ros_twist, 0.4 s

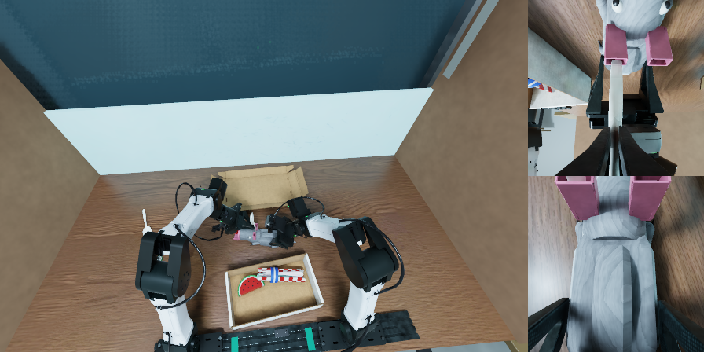R 340 -43 34, 17 64 -75, 97 -26 -1, 62. L 338 39 137, -11 -74 -67, 99 -17 2, 7. Camera -45 9 872, 65 -4 -76, -8 -100 -2

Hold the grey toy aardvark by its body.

right_twist: {linear: {x: 0.000, y: 0.000, z: 0.000}, angular: {x: 0.00, y: 0.00, z: 0.00}}
right_gripper: {position: 0.021}
left_twist: {linear: {x: 0.000, y: 0.000, z: -0.001}, angular: {x: 0.00, y: 0.00, z: 0.00}}
left_gripper: {position: 0.000}
